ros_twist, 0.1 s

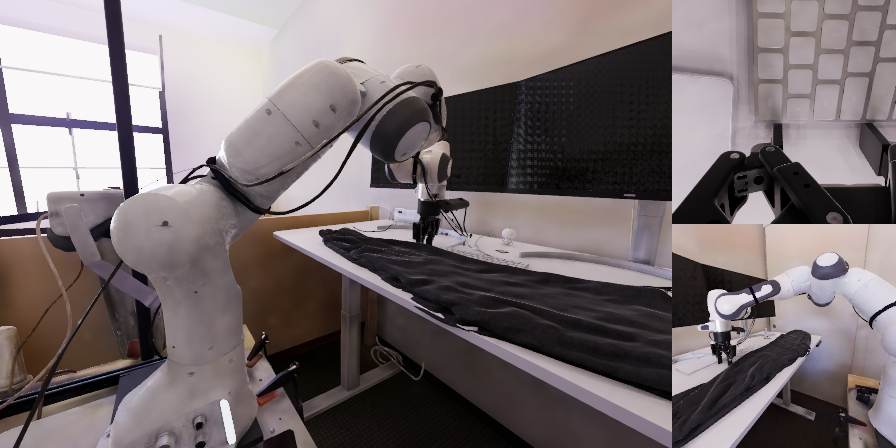R 693 150 9, 0 7 -100, -98 -19 -1, 60. Camera -40 -444 242, 53 83 -17, 84 -54 0

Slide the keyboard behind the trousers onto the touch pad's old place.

twist: {linear: {x: 0.030, y: -0.071, z: 0.000}, angular: {x: 0.01, y: -0.01, z: -0.16}}
gripper: {position: 0.060}
